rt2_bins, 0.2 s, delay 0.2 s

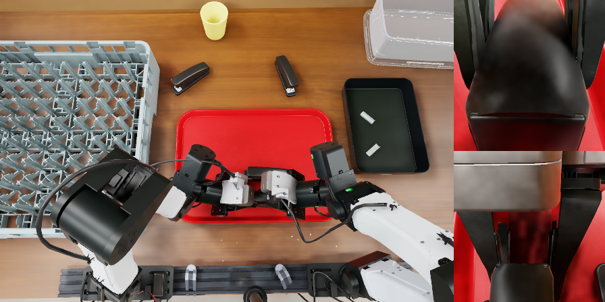R 181 -57 64, 4 79 -61, 99 -10 -5, 26. L 184 -31 16, -11 -88 -46, -99 11 1, 29. Camera 64 30 785, 31 0 -95, -2 -100 0

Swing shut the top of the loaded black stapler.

0 128 130 124 129 127 128 188 128 128 128 128 128 128 255
